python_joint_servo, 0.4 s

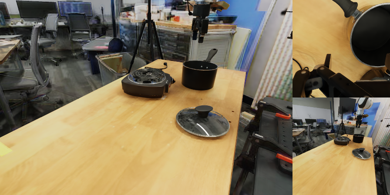R joints -40 21 15 -110 -6 130 -63, 556 -279 198, -1 0 -100, -64 77 0, 88. Camera 245 587 331, 52 -73 -45, -81 -59 1
arm.servo_j([-0.701, 0.364, 0.253, -1.914, -0.099, 2.274, -1.100])
arm.gripper.move(0.088)

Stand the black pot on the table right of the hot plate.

arm.servo_j([-0.703, 0.372, 0.254, -1.913, -0.098, 2.283, -1.104])
arm.gripper.move(0.087)
